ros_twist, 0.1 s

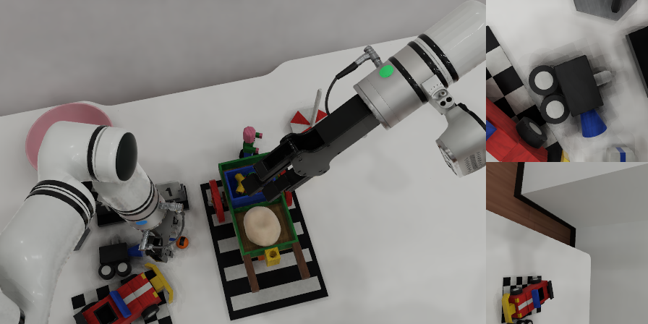R 328 -13 310, -19 84 -51, -10 50 86, 42. L 399 118 30, 4 -11 -99, 91 -40 8, 46. Camera 111 68 804, 45 -11 -89, -25 -97 0

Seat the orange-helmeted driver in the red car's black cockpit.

right_twist: {linear: {x: 0.000, y: 0.000, z: 0.000}, angular: {x: 0.00, y: 0.00, z: 0.00}}
right_gripper: {position: 0.042}
left_twist: {linear: {x: 0.000, y: 0.000, z: 0.004}, angular: {x: 0.00, y: 0.00, z: 0.00}}
left_gripper: {position: 0.046}
